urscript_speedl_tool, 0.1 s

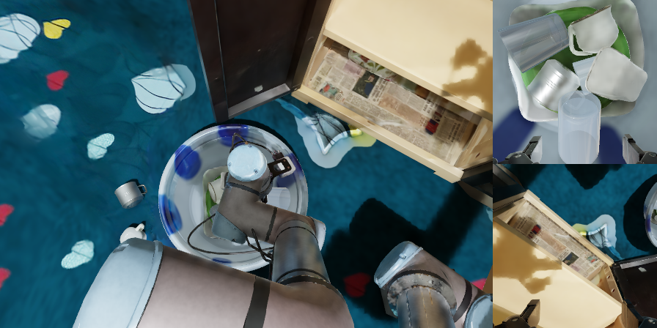R 463 479 237, -10 88 46, -99 -3 -17, 87. L 51 945 155, 17 98 -4, 2 4 100, 87. Camera 1101, 0 97 25, 100 0 0

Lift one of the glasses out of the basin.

speedl(in_tool([0.000, 0.000, 0.000, 0.00, 0.00, 0.00]), a=5) # right
rq_move(0) # right
speedl(in_tool([-0.005, -0.007, 0.109, -0.09, 0.02, 0.02]), a=5) # left
rq_move(1) # left
